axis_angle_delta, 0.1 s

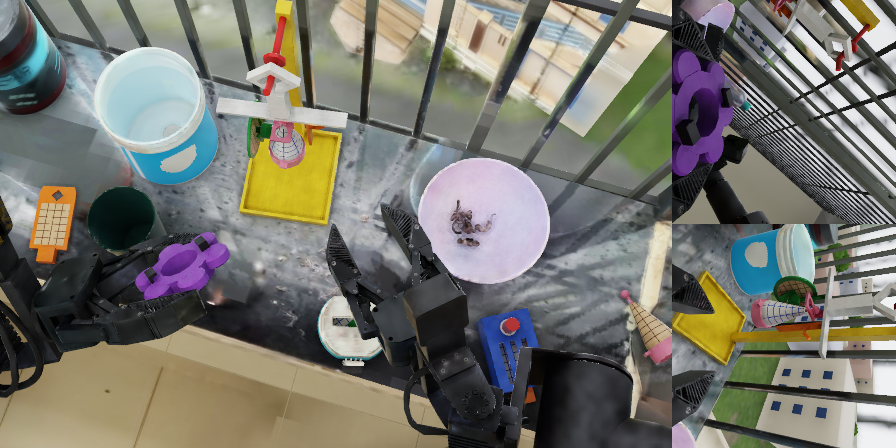R 395 -43 114, 91 19 -37, 21 -98 0, 53. L 352 111 216, -5 -98 20, -72 18 67, 86. Camera 174 34 891, 28 -6 -96, -21 -98 0

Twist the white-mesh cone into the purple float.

right position: 2.0 2.1 -0.4; rotation: 0.21 -0.98 0.00 5.8; gripper: 5.3
left position: 0.0 0.0 0.0; rotation: 0.88 0.33 0.34 0.1; gripper: 4.4
